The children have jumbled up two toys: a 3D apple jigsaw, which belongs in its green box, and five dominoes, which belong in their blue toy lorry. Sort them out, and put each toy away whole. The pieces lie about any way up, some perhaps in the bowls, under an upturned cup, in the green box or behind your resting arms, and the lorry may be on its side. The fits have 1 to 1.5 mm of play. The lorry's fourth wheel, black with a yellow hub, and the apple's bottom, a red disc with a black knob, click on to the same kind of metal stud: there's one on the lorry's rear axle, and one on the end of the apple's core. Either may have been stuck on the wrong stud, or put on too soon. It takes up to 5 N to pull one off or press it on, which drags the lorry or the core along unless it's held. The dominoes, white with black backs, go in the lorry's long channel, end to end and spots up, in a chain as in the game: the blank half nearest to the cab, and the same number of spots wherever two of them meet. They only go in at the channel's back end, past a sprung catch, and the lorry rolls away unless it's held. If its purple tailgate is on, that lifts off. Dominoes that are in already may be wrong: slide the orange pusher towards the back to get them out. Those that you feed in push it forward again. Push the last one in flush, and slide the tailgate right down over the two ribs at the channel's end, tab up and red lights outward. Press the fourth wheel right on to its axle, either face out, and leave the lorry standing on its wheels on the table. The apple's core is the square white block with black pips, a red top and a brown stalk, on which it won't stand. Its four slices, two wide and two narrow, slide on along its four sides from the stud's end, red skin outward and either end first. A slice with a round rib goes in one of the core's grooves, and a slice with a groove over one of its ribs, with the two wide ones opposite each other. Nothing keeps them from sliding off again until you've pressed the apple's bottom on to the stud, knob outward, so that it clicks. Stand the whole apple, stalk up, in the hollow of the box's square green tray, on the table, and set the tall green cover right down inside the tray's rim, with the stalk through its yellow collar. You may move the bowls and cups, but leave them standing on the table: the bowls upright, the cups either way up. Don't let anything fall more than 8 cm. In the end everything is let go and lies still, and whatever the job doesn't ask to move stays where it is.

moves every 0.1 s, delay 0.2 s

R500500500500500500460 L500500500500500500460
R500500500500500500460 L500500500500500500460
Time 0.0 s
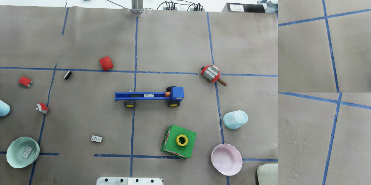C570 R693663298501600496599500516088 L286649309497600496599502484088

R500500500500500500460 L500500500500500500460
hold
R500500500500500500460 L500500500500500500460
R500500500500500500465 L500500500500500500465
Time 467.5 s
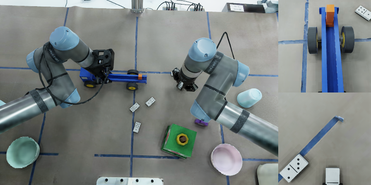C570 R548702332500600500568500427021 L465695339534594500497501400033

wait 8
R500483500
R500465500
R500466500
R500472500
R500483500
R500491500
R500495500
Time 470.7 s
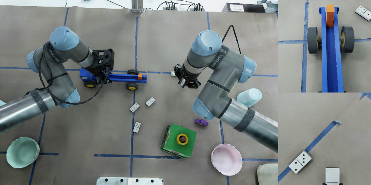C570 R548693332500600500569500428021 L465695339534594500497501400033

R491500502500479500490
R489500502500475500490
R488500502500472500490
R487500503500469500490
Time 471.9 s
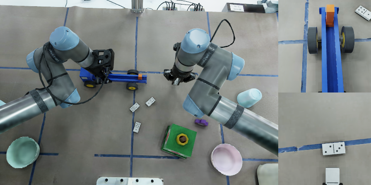C570 R540694334500600500600500492021 L465695339534594500497501400033

R480499504500454500490
R480499504500454500490
R480499503500454500490
R480499503500454500490
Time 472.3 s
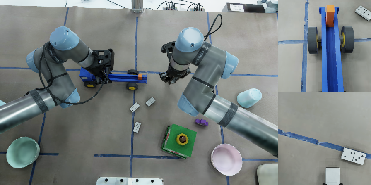C570 R536694335500600500596500529021 L465695339534594500497501400033

R480499503500454500490
R480498503500455500490
R481498503500456500490
R481498502500458500490
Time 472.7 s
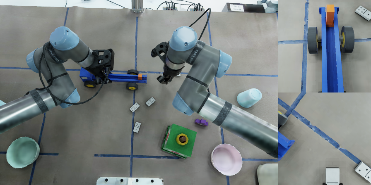C570 R531694336500600500578500563021 L465695339534594500497501400033

R482498502500460500490
R483498502500462500490
R484498502500464500490
R485498502500467500490
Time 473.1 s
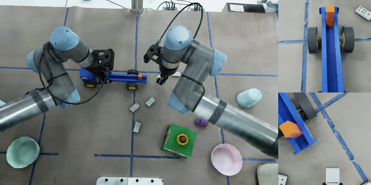C570 R527693336500600500551500586021 L465695339534594500497501400033

R486499501500470500490
R487499501499473500490
R488499501499477500490
R490499501500480500490
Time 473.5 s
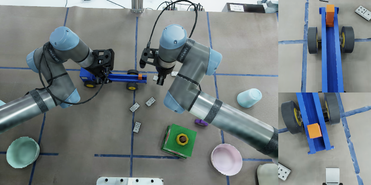C570 R523693337500600500525500597021 L465695339534594500497501400033

R492498500500484500490
R494499500500489500490
R496499500500493500490
R497499500500496500490
